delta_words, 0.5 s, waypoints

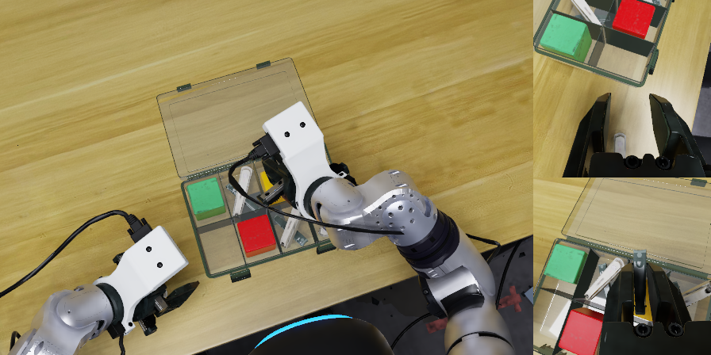R 7 832 266, -46 68 57, 82 7 57, 11. L -100 846 129, 57 72 39, 58 -1 -82, 33. Camera 918, 0 96 28, 100 0 0

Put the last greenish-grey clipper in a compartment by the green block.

R left 41 down 9 near 57 tipaway 1 ccw 7 tipright 2 close 11 L left 42 down 9 near 19 tipnear 2 cw 9 tipleft 4 open 5
